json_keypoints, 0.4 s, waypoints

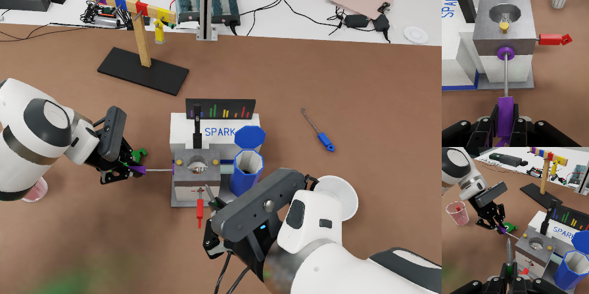R 184 -22 339, 60 45 -67, 60 -80 0, 10. L 348 170 118, -3 -64 -77, -100 1 3, 21. Camera 12 5 848, 49 -5 -87, 1 -100 7
{"right": {"points": [112.4, -75.3, 419.3, 174.9, -9.8, 339.3, 192.8, -33.5, 339.3]}, "left": {"points": [352.0, 246.6, 210.3, 328.1, 170.6, 118.3, 368.7, 170.2, 117.1]}}

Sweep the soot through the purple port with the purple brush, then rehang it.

{"right": {"points": [112.4, -75.4, 419.3, 177.8, -13.7, 339.2, 189.9, -29.7, 339.3]}, "left": {"points": [345.2, 322.8, 216.2, 332.9, 248.3, 122.4, 353.1, 247.9, 122.3]}}
